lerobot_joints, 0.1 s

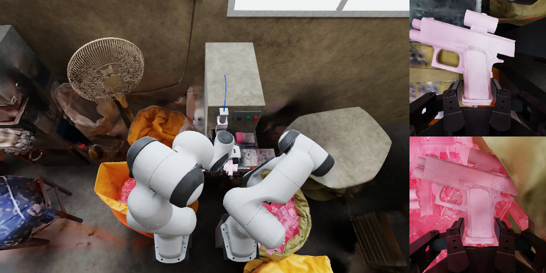R joints -45 63 4 -144 11 203 111, 206 -371 -267, -7 3 -100, 49 87 0, 44. L joints -8 1 -31 -157 2 158 2, 307 -80 35, 0 0 -100, -100 -4 0, 44. Camera -122 28 1146, 48 -2 -88, -2 -100 2
{"right_j1.pos": -45.1, "right_j2.pos": 62.5, "right_j3.pos": 3.7, "right_j4.pos": -144.2, "right_j5.pos": 11.0, "right_j6.pos": 203.1, "right_j7.pos": 111.0, "right_grip.pos": 52, "left_j1.pos": -7.7, "left_j2.pos": 1.1, "left_j3.pos": -30.7, "left_j4.pos": -157.2, "left_j5.pos": 2.2, "left_j6.pos": 158.3, "left_j7.pos": 2.1, "left_grip.pos": 52}

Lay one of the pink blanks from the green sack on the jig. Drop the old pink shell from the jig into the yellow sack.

{"right_j1.pos": -46.1, "right_j2.pos": 59.1, "right_j3.pos": 3.3, "right_j4.pos": -146.6, "right_j5.pos": 10.5, "right_j6.pos": 202.0, "right_j7.pos": 110.3, "right_grip.pos": 5, "left_j1.pos": -7.8, "left_j2.pos": -1.9, "left_j3.pos": -31.2, "left_j4.pos": -157.1, "left_j5.pos": -1.9, "left_j6.pos": 155.3, "left_j7.pos": 5.3, "left_grip.pos": 5}
